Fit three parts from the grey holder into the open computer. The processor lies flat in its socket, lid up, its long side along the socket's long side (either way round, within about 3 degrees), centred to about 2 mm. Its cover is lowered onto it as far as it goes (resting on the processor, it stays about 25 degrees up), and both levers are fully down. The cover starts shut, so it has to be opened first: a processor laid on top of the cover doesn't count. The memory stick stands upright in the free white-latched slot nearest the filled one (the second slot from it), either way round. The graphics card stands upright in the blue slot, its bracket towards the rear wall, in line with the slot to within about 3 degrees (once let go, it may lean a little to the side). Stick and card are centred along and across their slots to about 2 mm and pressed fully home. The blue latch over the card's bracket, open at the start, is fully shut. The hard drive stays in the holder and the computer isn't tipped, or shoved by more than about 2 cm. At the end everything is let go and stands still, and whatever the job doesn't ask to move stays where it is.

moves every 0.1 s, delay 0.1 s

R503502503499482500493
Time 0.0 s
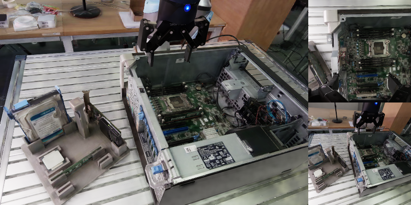C546 R516569352503600507596495528087

R506505506498464499493
R510507509498447499485
R512508512497437499486
R513509513497431498484
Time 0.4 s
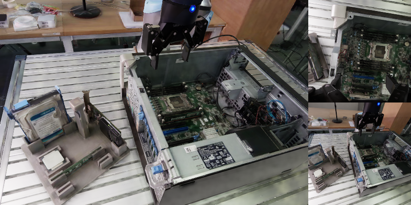C546 R517570353502600507586495551080

R513510513497428498485
R513510513497427498485
R513511513497426498485
R512512513497426499485
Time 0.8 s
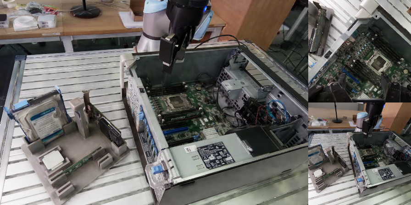C546 R520572356500600505543496590065

R512513513496426499486
R511516513497426498485
R511518513497426498486
R510522514498426498487
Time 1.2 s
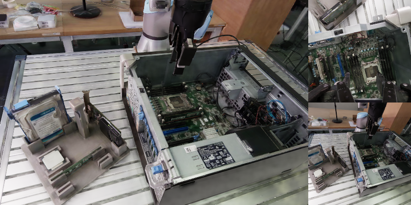C546 R523575359499600502482498598050

R509525515498426499487
R508529516499426499489
R507532517499426500489
R506534516500426500489
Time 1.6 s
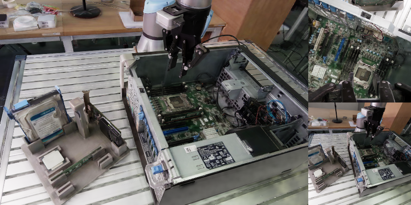C546 R524581363500600500428500570037

R505536516500426500489
R504537515500426500488
R503538514500425500489
R503545512500440500493
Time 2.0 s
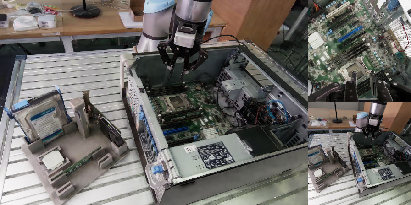C546 R526590367500600500401500515026

R503552511500455500493
R502559508500472500500
R501564506500484500500
R501555504500492500500
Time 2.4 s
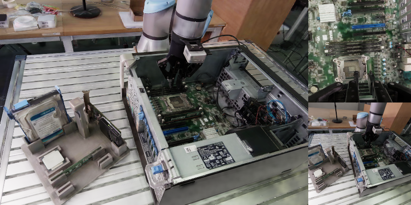C546 R526602369500600500404500473020

R500544503500496500500
R500530502
R500520501
R500512501
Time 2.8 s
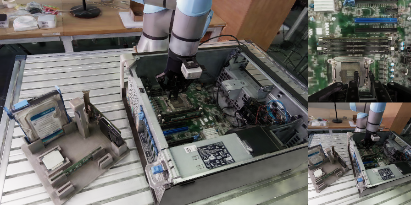C546 R526613370500600500405500468019

R500507501
R500503501
hold
hold
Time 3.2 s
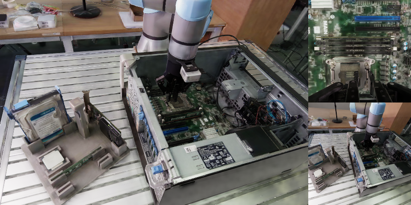C546 R526615370500600500405500468019

hold
R499505500
R499510500
R499512500
R499513500
R499511500
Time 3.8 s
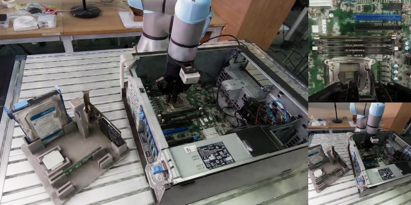C546 R526617370500600500405500468019

R499510500
R500507500
R500505500
R500503500
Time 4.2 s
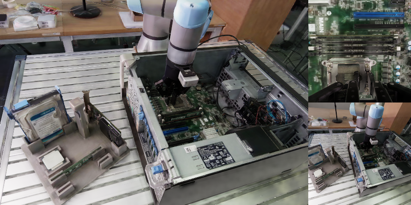C546 R526620370500600500405500468019

R500502500
hold
hold
hold
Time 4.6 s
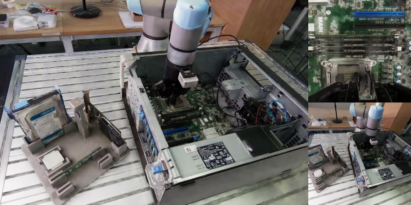C546 R526620370500600500405500468019

hold
R500500500500500500480
R500500500500500500480
R500500500500500500480
hold
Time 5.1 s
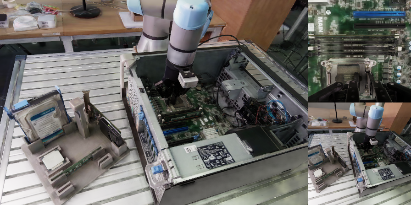C546 R526620370500600500405500468016

R500500500500500500486
R500500500500500500486
R500500500500500500486
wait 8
R500499500500500501490
R500499500500500502490
R500498500499500504490
R500497500499500505490
R500497500499500505490
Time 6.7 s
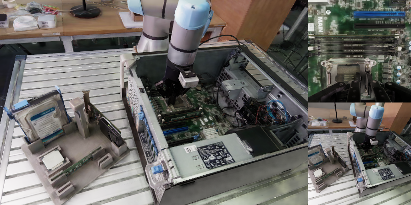C546 R526620370499600500405499468013

R500497500499500505490
R500498500499500503490
R500498500
R500499500499500501514
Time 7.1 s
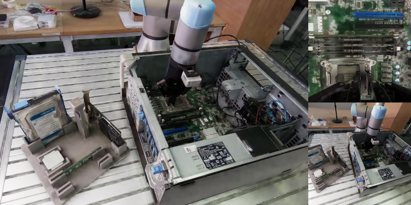C546 R526620370495600499405495468013

hold
R500500500
R500501500
R500502499500500500496
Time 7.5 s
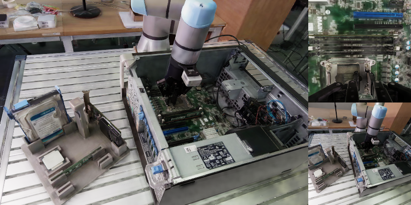C546 R526619370494600498405494468024

R500503499500500500491
R500503500500500500491
R500503500501500500491
R500502500501500500482
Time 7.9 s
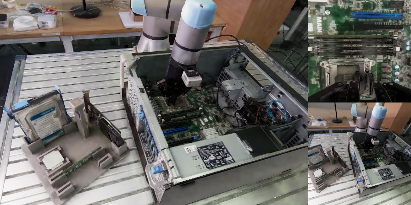C546 R526620370494600498405493468017

R500501500501500500482
R500501500500500500482
hold
R500500500500500500486
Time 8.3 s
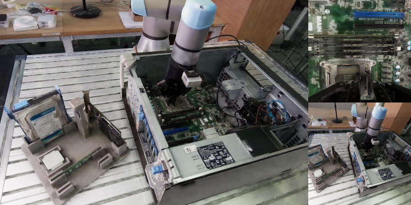C546 R526620370494600498405493468013

R500500500500500500486
R500500500500500500486
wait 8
R500498500499500502490
R500497500498500505490
R500493500496500511490
R501490500495500516490
R502487500493500522490
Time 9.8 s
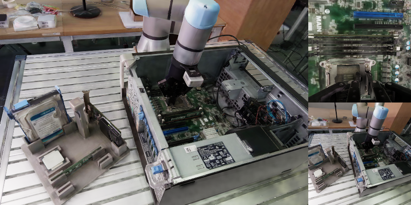C546 R526620370490599497406489468014

R503485500492500526490
R504484501491500529490
R505483501490500530490
R506484501490499529490
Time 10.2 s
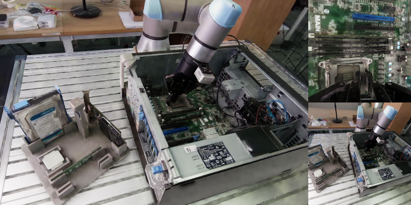C546 R526616370470595491410468469014

R507485502491499527490
R506488502492499522490
R506490501494500518490
R505493501496500512514
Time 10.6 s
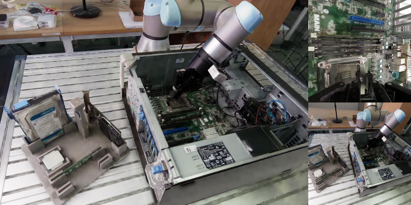C546 R528613371449585483420447473014

R503495501497500508512
R503497501502500494512
R503499500506500480512
R503500500510500467500
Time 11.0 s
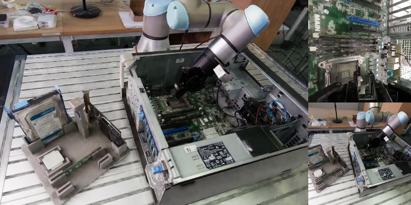C546 R529612371445581481423441474023

R503502500513500458500
R504502501514500453500
R505502501514500450500
R507499500512500454500
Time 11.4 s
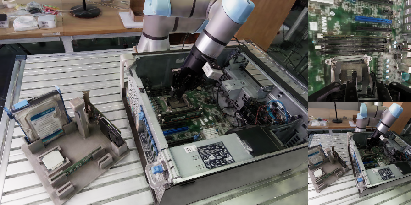C546 R529613372472596493410471469026

R508497500510501458500
R510491500507501468500
R512486501505501476500
R516481503503500487500
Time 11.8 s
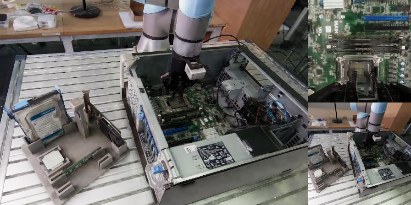C546 R531612372506600504406507468026

R519478504501500495500
R524478507498500503500
R528479508497500508500
R531483510496500512500
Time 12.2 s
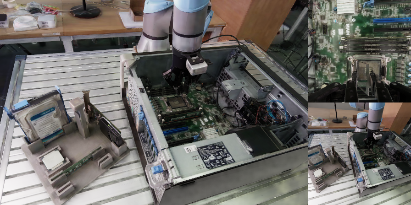C546 R535608373513599505406514468026

R533487510495500514500
R531492509496500511500
R529496508497500508500
R521498506498500505500
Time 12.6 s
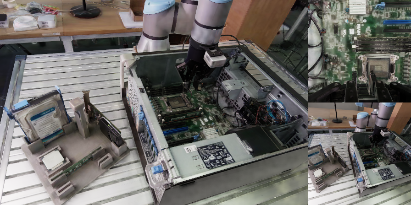C546 R543605376503600502405503468026

R513499503
R507499502
R503499501
hold
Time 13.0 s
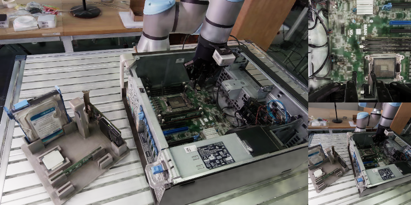C546 R546605377500600501405500468026

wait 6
R498488499
R496476498
R492452494
R488432491
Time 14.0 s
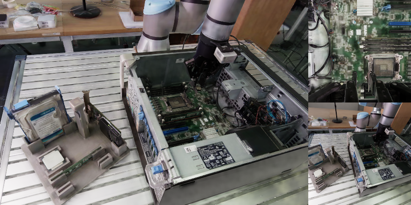C546 R546602377499600500405500468026

R480422485
R473419480
R461431473500497499500
R451445467500494500500
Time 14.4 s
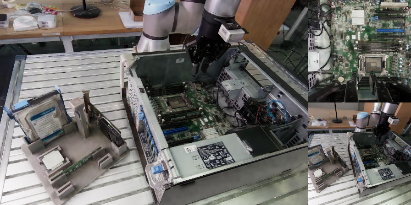C546 R542585373499600500405500468026

R438463459500491500507
R427477453500488500507
R419488448500487500511
R413494445500487500511
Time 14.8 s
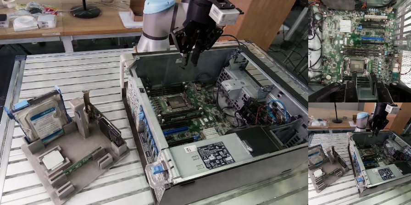C546 R529574363500600500408500461029

R410498443500487500508
R408500442500487500508
R407501441500486500508
R407501441500486500507
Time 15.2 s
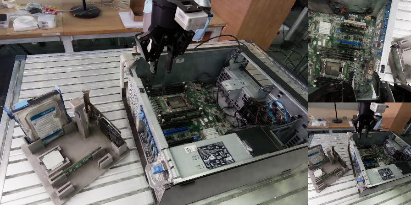C546 R509573349500600500413500451038

R407501441500486500508
R407501441500486500507
R407502441500486500508
R408502441500487500508
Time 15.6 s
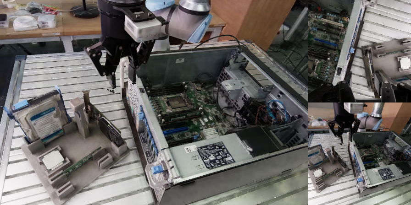C546 R487572334500600500419500441046

R410504443500487500508
R412506445500487500507
R422515451501488500506
R431524457501489499506
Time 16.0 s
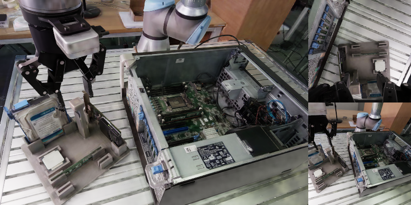C546 R466573319500600499426499433054

R447541467501492499500
R461555476500495499500
R475569485500497500500
R486578491
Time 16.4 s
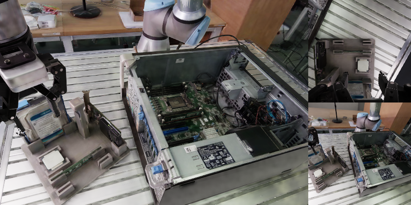C546 R453581309500600500431500427058

R493570496
R497558499
R499540501
R499527501
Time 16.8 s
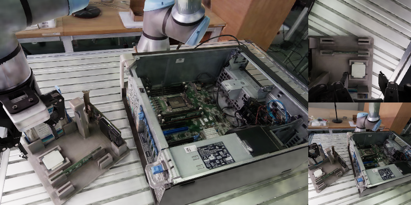C546 R450597307500600500432499427058

R500517501
R500511501
R500507501
R500505501
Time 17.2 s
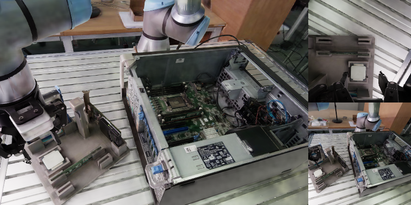C546 R450601307500600500432499427058

R500503501
R500502501
hold
hold
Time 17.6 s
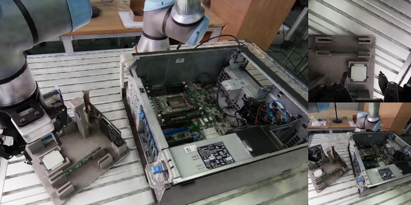C546 R450602307500600500432500427058

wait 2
R498504508500502500500
R495510516500504500500
R495523516500504500500
R496533513500503500500
R497543508
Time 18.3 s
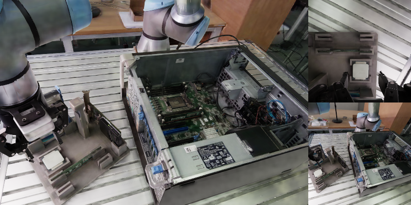C546 R449605310500600500431500428058

R499550504
R499547502
R500541501
R500531501
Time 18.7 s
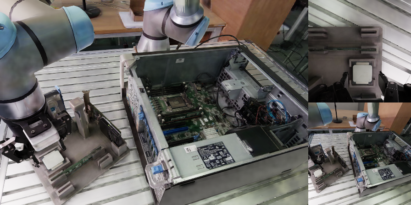C546 R449616312500600500430500429058

R500522500
R500514500
R500509500
R500505500500500500460
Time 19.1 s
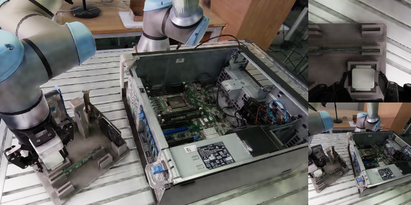C546 R449622312500600500430500429058

R500503500500500500460
R500501500500500500460
hold
R500500500500500500460
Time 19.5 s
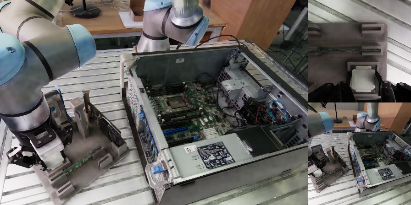C546 R449623312500600500430500429042

R500500500500500500460
R500500500500500500460
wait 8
R500484500
R500467500
R500440500
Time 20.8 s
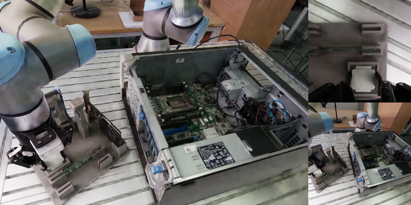C546 R449622312500600501430501429042

R499417499
R500403499
R500394500
R506397504
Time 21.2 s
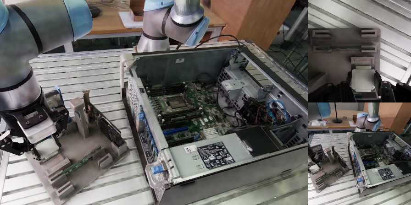C546 R449606312500600501430501429042

R513402508
R528418518499514500490
R541432526499528500490
R559453538499543501490
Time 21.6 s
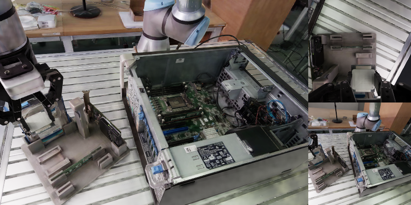C546 R451583314500600501427501431042

R573470547500553500490
R584483555500559500490
R591491559500562500490
R594495562500563500490
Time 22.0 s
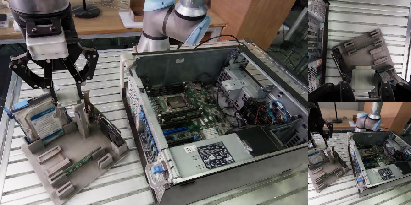C546 R467574325500600500406500466042

R596498563500564501490
R596499563500564501490
R596499564500564501490
R596500564500564500490
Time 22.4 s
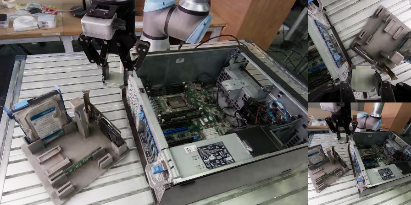C546 R489573341500600501402500518042

R596500565500564500490
R593503563499564500490
R591506561499564500490
R579518554500557500490
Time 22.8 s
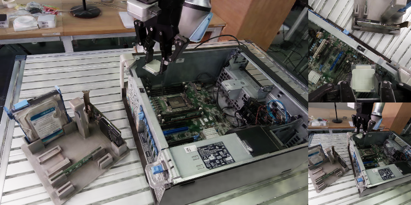C546 R511573357500600501425500566042

R568529546500550500490
R551545535500535500490
R537557525500522500490
R524570516500512500490
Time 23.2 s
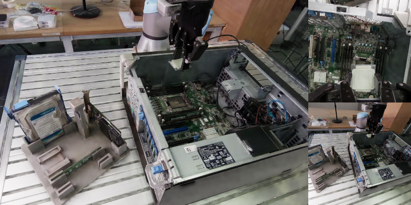C546 R528580369500600501459499591042

R514579509500506500490
R508586505
R504590503
R502576502
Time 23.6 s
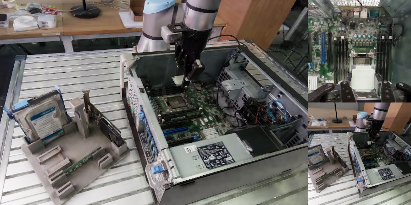C546 R532598371500600501466499594041

R502561502
R501541502
R501527501
R501516501
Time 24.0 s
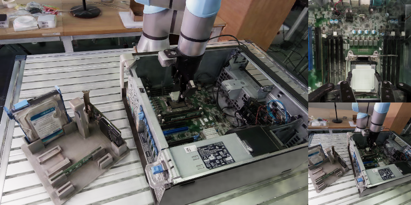C546 R532614372500600501467499594041

R501509500
R501505500
R501502500
hold
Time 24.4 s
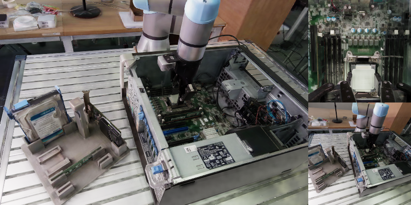C546 R532617372500600501467499594041

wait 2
R500501500
R500502500
R500503500
R500503501
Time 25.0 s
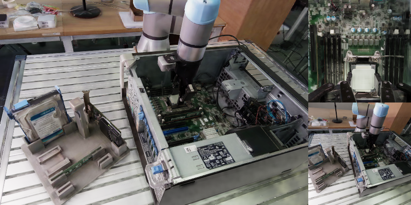C546 R532617372500600501466499594041

R501503501
R501504501
R501504500
R500504500
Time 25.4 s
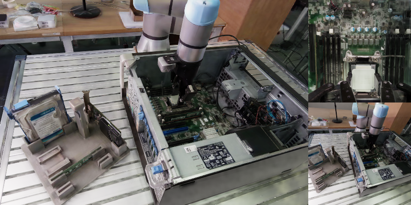C546 R532618372500600501466499594041

R500504500
R500504500
R500504500
R500503500
